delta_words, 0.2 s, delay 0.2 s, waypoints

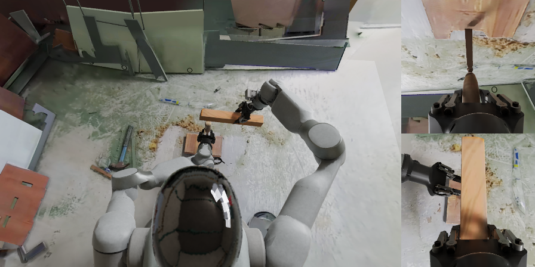R 190 1180 622, -39 92 6, 6 -4 100, 44. L 60 1313 624, 10 56 82, -99 -1 12, 31. Camera 1506, 2 91 42, 100 -2 0

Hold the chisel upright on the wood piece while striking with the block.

R left 7 up 1 tipaway 0 close 44 L up 4 away 1 tipright 1 close 31
